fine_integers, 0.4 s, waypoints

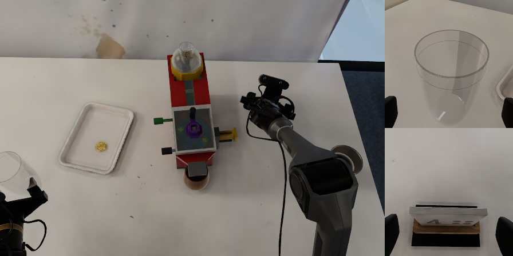R 539 -263 77, 63 -29 -72, -39 -92 3, 89. L 214 424 141, 78 43 -46, 49 -87 0, 99. Camera -5 -18 854, 50 0 -86, 2 -100 1
53939,-26314,7656,27131,-5357,10791,8920,21439,42360,14118,-23995,-6253,-14706,9886

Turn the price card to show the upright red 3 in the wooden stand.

54993,-26409,7878,27138,-5475,11178,9042,21467,42343,14128,-23985,-6259,-14695,9938
